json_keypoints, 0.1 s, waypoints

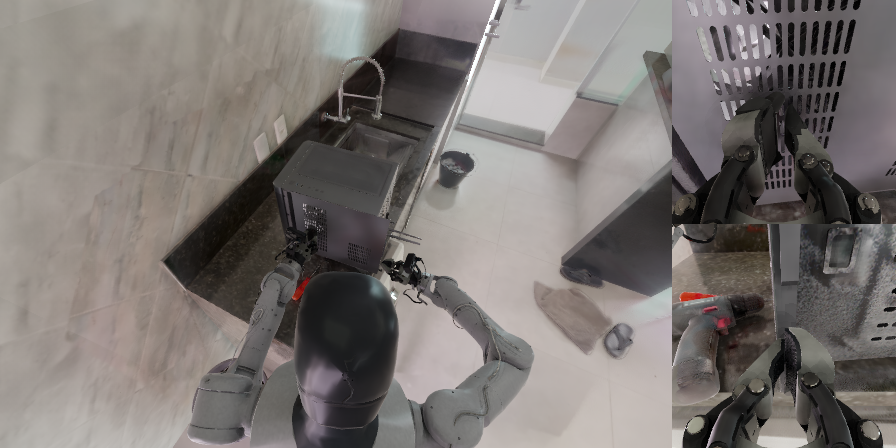R 531 -146 111, 38 92 3, 92 -38 -1, 0. L 592 121 199, 92 -38 6, -38 -92 0, 0. Camera -68 -1 1101, 62 4 -79, 8 -100 1
{"right": {"points": [485.3, -256.7, 108.2, 521.9, -142.0, 111.5, 540.4, -149.6, 111.4]}, "left": {"points": [481.0, 166.7, 192.3, 587.8, 111.5, 199.1, 595.5, 130.0, 199.1]}}

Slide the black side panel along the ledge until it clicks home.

{"right": {"points": [485.5, -254.5, 109.4, 521.5, -139.7, 112.9, 540.0, -147.2, 112.9]}, "left": {"points": [481.1, 166.8, 192.3, 587.9, 111.6, 199.1, 595.6, 130.1, 199.1]}}
